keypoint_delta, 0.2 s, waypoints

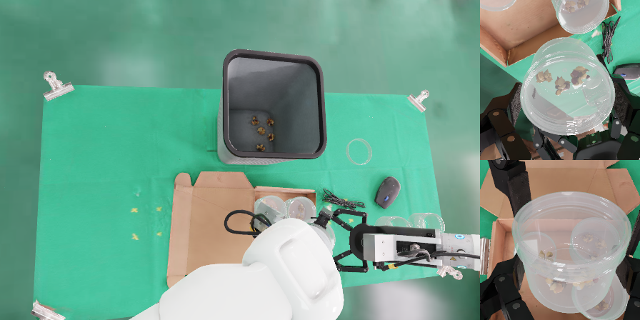R 313 664 -52, -72 69 5, 4 -3 100, 79. L 302 634 -51, 47 88 0, 43 -23 87, 84. Camera 850, 21 96 18, 98 -21 0

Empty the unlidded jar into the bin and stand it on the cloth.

R498497500504504520502503485 L503496499489506488501500521
